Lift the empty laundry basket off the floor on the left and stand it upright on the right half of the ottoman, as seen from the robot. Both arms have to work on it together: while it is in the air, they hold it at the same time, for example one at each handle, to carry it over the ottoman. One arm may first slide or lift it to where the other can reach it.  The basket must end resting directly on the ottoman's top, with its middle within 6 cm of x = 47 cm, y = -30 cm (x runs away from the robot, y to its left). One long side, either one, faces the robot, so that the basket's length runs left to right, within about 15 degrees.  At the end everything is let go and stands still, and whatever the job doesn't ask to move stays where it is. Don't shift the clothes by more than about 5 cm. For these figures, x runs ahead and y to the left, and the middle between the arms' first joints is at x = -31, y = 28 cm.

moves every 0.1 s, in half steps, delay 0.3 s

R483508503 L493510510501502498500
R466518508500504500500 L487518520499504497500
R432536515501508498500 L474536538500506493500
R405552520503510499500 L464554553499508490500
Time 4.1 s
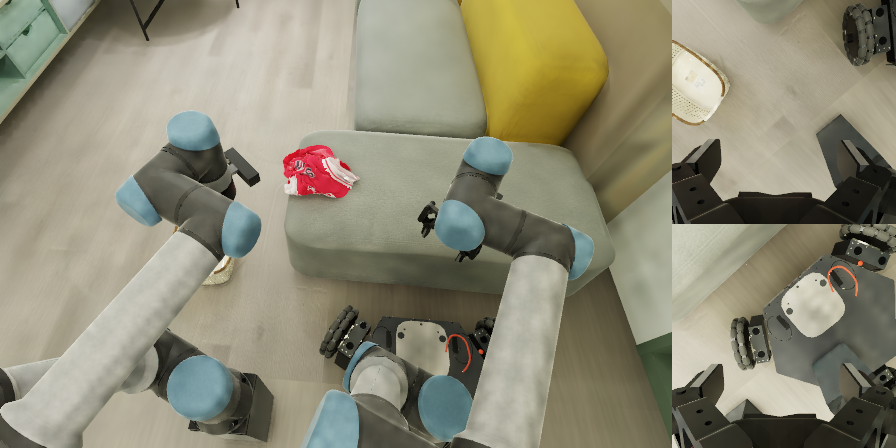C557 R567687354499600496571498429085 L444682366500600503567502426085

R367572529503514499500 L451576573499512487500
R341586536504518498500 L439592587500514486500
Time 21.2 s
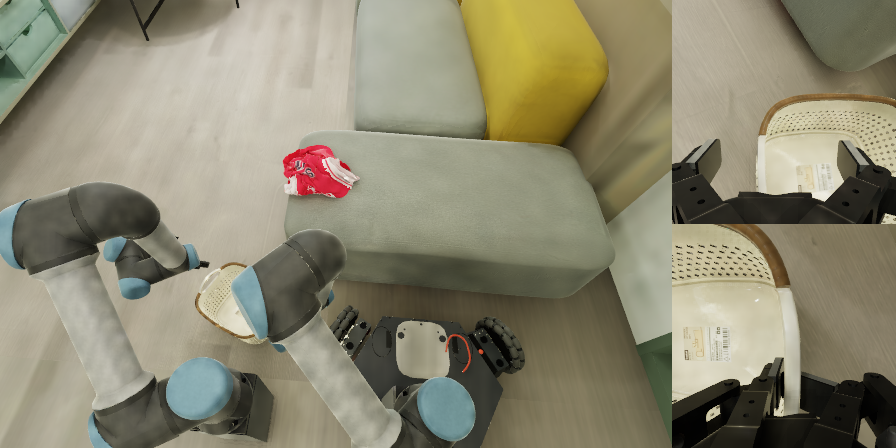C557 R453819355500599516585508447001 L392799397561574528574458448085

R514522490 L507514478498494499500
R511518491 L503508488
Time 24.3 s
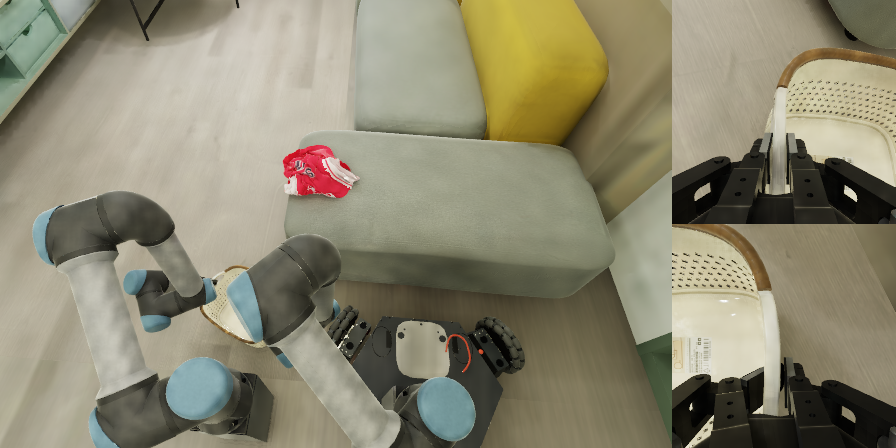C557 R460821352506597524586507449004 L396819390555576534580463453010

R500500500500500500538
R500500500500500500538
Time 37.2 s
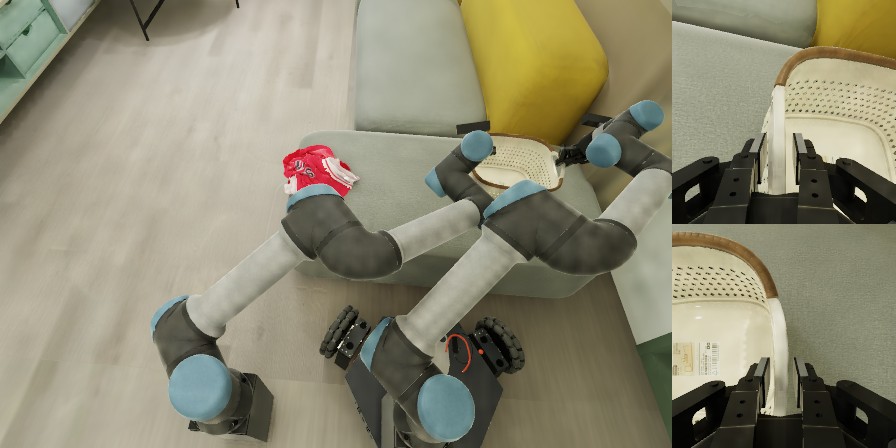C557 R691721453490595531599514491040 L618721461532574559594469489041

R502460482499500502534 L492458490500500500535
R505426472500500500528 L484420484500500500525
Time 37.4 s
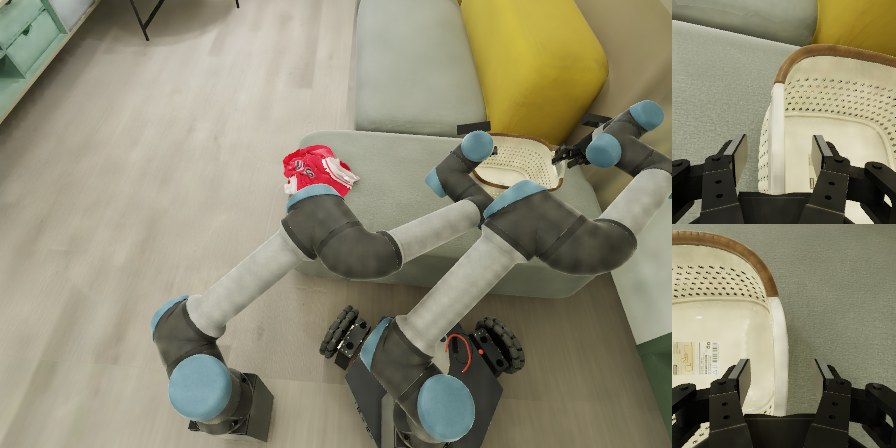C557 R691721453490595531599514491051 L618721461532575559594469489050

R507394464500500500516 L477390480500500500512
R508378460 L473376479
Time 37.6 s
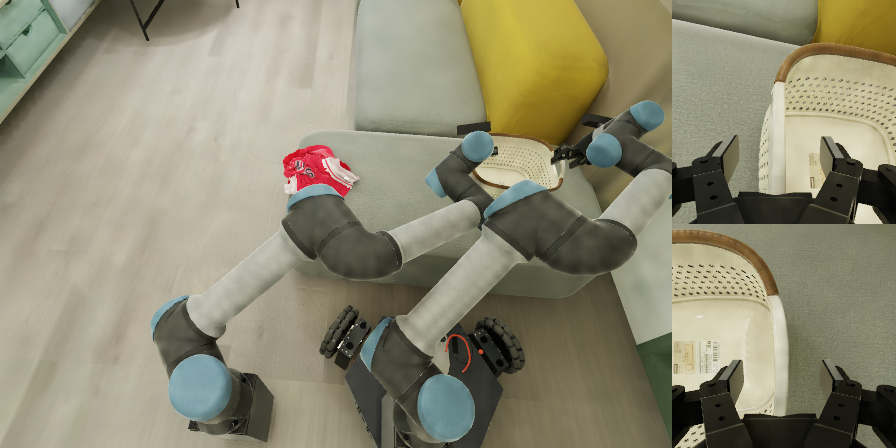C557 R691721452489595530599514491069 L617720461531575559594469489073

R509372458 L471370478
R505400467 L478398483
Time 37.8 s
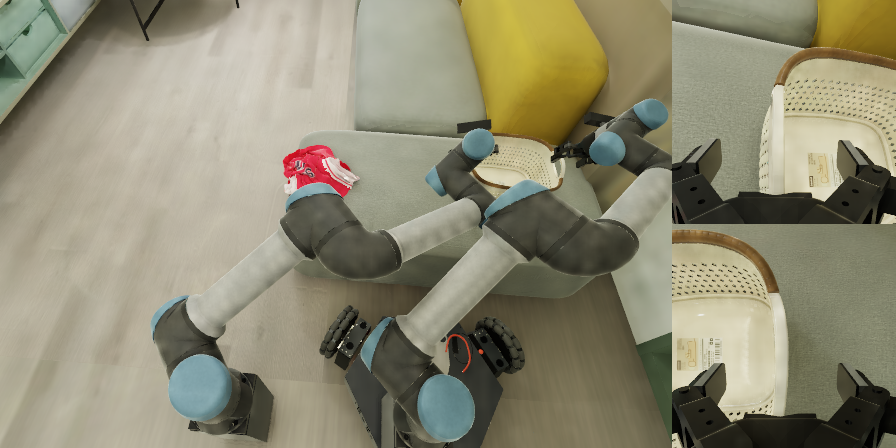C557 R691717451489595530598515491085 L616716460531575559595469489085

R504428476 L485428487
R502454487 L492454490
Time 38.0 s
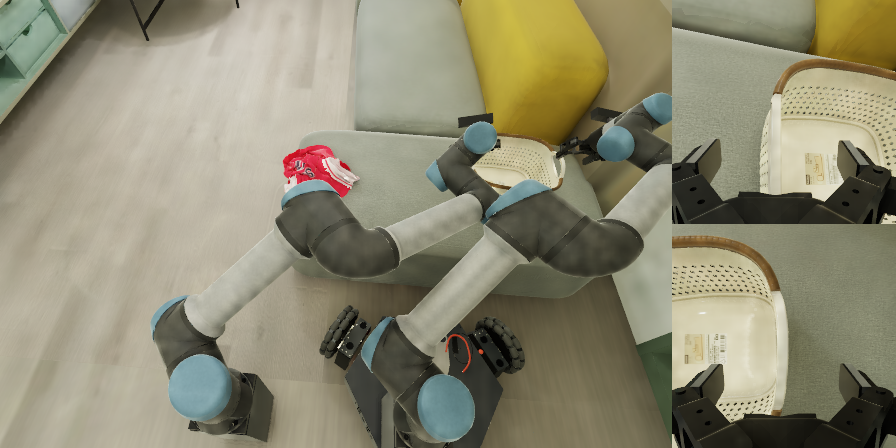C557 R692710449489595530598515491085 L615709459531575559595469489085

R501470491 L497472493
R499480494 L499482494
